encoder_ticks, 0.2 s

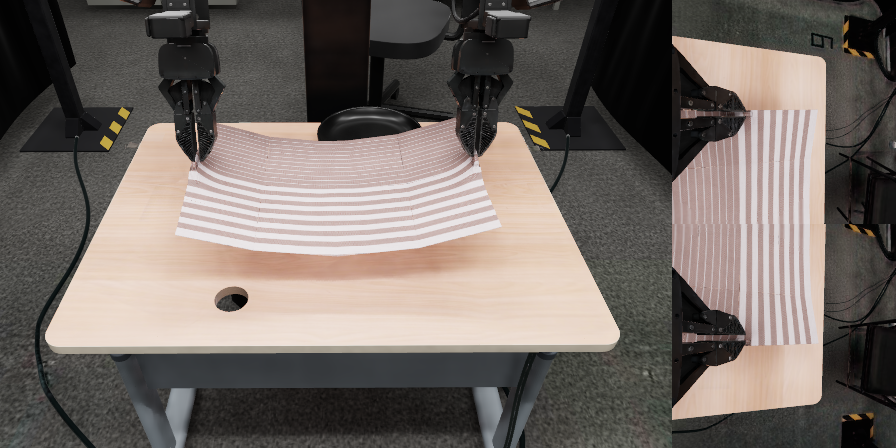R joints 0 -24 8 -110 -81 73 -60, 376 -220 157, 34 0 -94, 2 -100 0, 9. L joints 0 26 -13 -111 85 68 66, 367 203 158, 35 0 -94, 2 -100 0, 9. Camera 1074 -10 607, -76 0 -65, 1 100 0
2043,1770,2136,793,1128,2877,1365,9,2042,2349,1904,786,3020,2817,2795,9

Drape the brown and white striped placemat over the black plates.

2121,1769,2136,720,1124,2854,1342,0,2129,2384,1931,714,3017,2798,2779,0
